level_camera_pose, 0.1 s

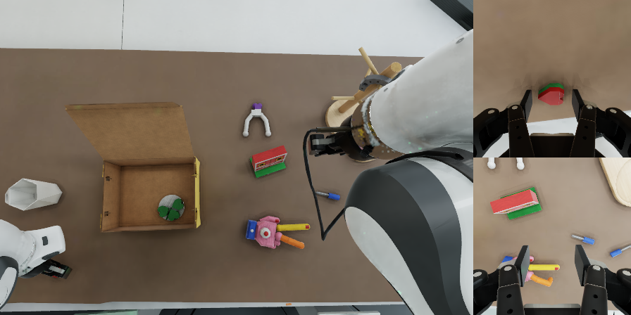R 203 480 90, -1 100 1, 100 1 4, 50. L -495 734 -210, -13 89 -43, 95 0 -30, 55. Camera 751, 2 99 15, 100 -2 0
R551620272499600501600501504050 L376683197487589457595500470055

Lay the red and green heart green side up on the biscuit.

R551620272499600500600501504050 L376683198486589457595500470055
